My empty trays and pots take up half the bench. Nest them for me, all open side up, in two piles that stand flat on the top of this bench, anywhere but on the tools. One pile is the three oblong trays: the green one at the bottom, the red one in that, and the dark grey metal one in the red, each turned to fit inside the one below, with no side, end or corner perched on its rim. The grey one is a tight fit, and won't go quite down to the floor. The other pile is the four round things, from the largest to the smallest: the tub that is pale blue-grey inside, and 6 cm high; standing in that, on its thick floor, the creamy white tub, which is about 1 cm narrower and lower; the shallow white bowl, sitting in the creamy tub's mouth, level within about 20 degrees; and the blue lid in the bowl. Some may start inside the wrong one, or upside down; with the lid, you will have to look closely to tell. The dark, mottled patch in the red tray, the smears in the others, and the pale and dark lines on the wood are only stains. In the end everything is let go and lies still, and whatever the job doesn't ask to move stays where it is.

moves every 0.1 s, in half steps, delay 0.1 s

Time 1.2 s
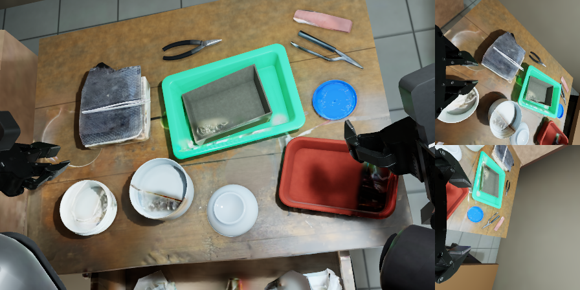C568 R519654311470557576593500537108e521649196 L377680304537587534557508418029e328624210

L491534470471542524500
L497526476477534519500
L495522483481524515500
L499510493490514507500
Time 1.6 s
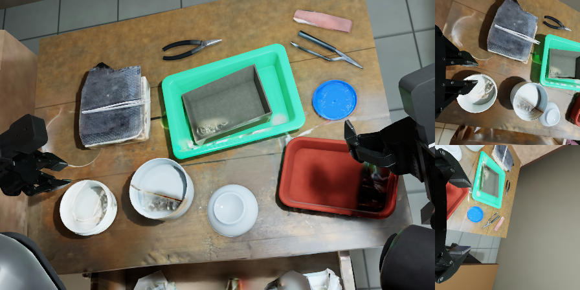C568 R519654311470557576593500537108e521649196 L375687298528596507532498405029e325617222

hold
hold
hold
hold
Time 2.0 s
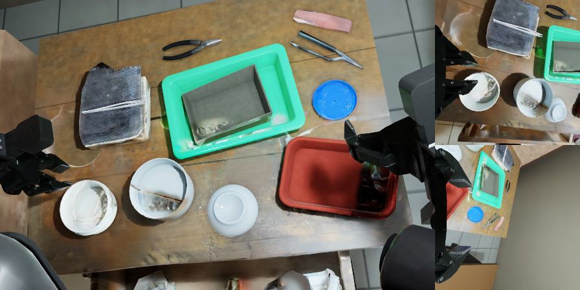C568 R519654311470557576593500537108e521649196 L375687298527596503529496404029e326616224

L506516497
L511532498
L514542495
L513542496
L510536499
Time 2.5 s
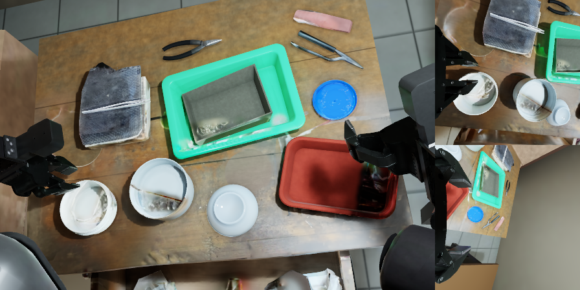C568 R519654311470557576593500537108e521649196 L377693298527596504528496404029e327619224

L509530497
L506520497
L506516497
L504510499500500500471
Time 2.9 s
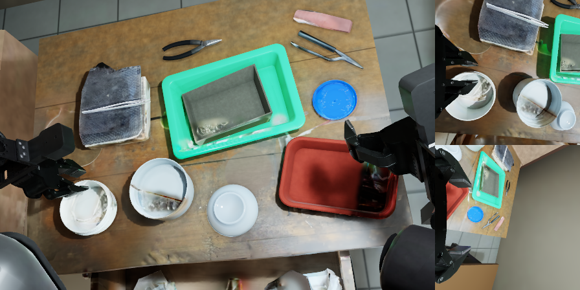C568 R519654311470557576593500537108e521649196 L378698298527596503528496404029e329621225

L503506497499500501471
L500502497500500500483
hold
hold
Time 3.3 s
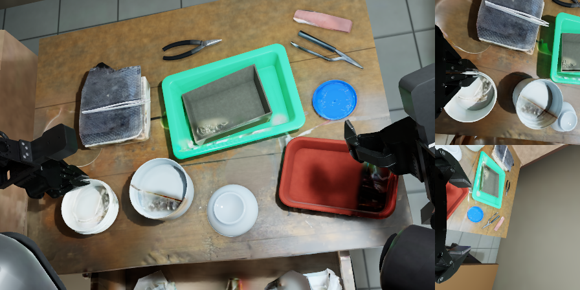C568 R519654311470557576593500537108e521649196 L379699298526596503528496404005e330622225

hold
hold
R483510494496488493466 L504476499
R465520486495478486466 L508450500
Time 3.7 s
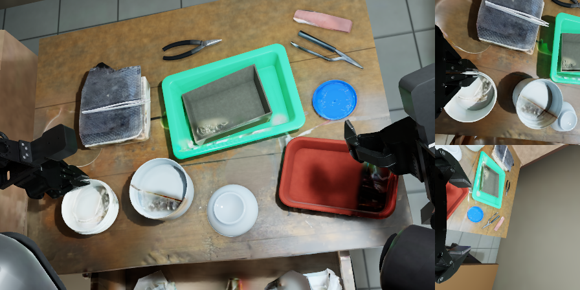C568 R518655311469558576592499538104e522649195 L379698297526596503528495404005e329622225

R444532475492466477474 L536424513501508501496
R432540468487456471492 L557410518503514500496
R425542466486452470500e600456516 L581416520504520499496
R426542468488452470500 L586426522503520500496
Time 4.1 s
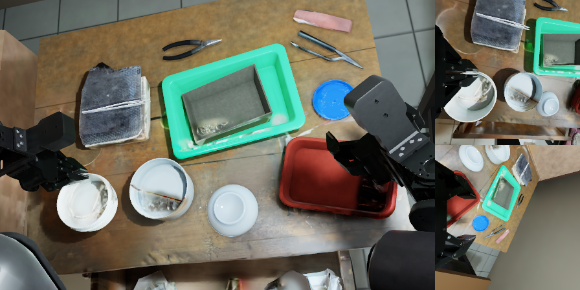C568 R507661307462568563579488560075e535643195 L387684298526597501523495403005e330620231

R426544465488452470500 L602456522501524499496
R426542468487452468500 L611482525504526499496
R428542469487452468500 L608498520500524500496
R428538469490452468500 L603500519500524500496
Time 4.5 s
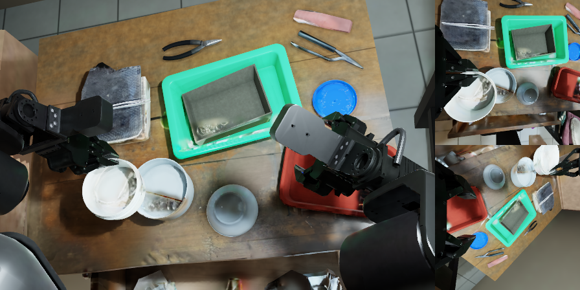C568 R493669300461581543550480584075e552635208 L408677302526596497506495400005e339621245

R429538470488452470500 L577508518503518500496
R427538472488452470500 L558518512501512501496
R430536475490452468500 L528514507
R429536473490452468500 L510504505
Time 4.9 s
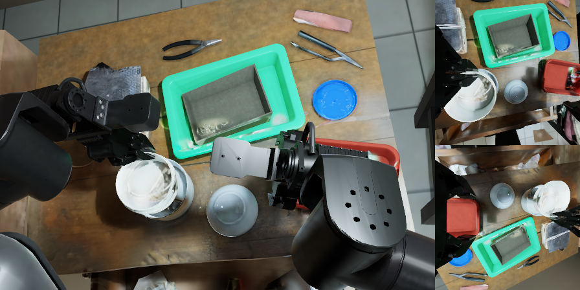C568 R478678293469592523515481597075e556629234 L422680304526596494495495400005e349623253

R430536478493452469500e439490622 L500498506
R430536478493452469500e424494609 L500496506
R432536476491454470500 L501496504
R436534478493454471500 L501498504
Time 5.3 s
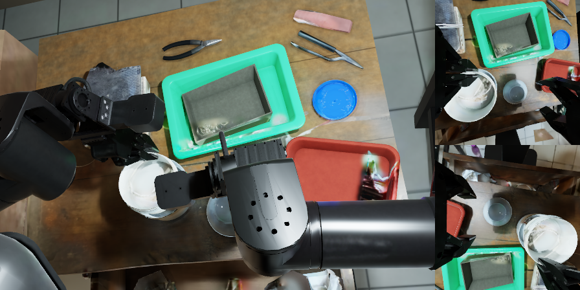C568 R464686287485599507479490597075e544627257 L422680304525597494495495400005e350623254

R448528485494464476500
R461522490496472481500
R480510496499486490500
R494502500
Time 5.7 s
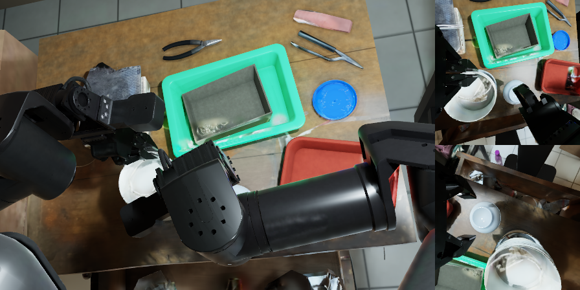C568 R455691283499600500456499590075e530625270 L423680304525597494495495400005e350623254

hold
hold
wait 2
L497514500
L494530500
